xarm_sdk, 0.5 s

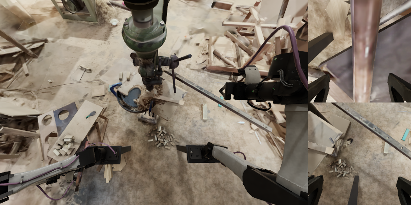R 271 -353 300, 45 1 -89, -1 -100 -1, 90. L -93 557 -198, 1 -4 -100, 2 100 -4, 71. Camera 64 3 720, 35 -1 -94, -1 -100 1
right.set_servo_cartesian([271.3, -352.5, 299.6, -179.2, -26.9, -0.8])
right.set_gripper_position(850)
left.set_servo_cartesian([-93.4, 557.4, -198.2, -177.9, 0.7, 179.1])
left.set_gripper_position(674)

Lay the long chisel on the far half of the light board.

right.set_servo_cartesian([271.3, -352.4, 299.7, -179.2, -27.0, -0.8])
left.set_servo_cartesian([-94.8, 561.7, -225.1, -179.6, 0.1, 177.9])
left.set_gripper_position(685)
